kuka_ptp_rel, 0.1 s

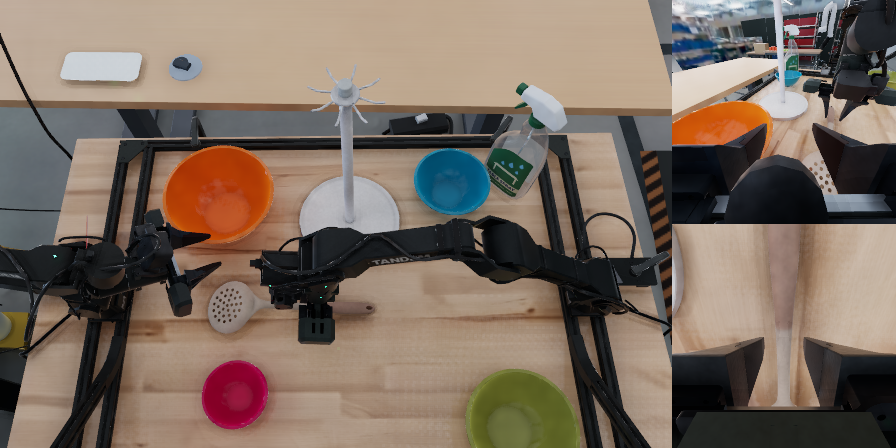R joints 1 142 127 -65 0 1, -6 61 55, 0 18 -98, -100 1 0, 33. L joints -7 9 8 -19 -30 -9, 60 240 150, 40 -86 -31, -91 -41 -3, 53. Camera -298 3 1022, 42 1 -91, -1 -100 -2

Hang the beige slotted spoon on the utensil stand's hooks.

R: PTP_REL {A1 -0.04, A2 -7.56, A3 -9.15, A4 4.33, A5 -0.08, A6 -0.27}
R: GRIP(33.8)
L: PTP_REL {A1 0.40, A2 9.39, A3 4.57, A4 0.32, A5 1.99, A6 -0.58}
L: GRIP(50.2)
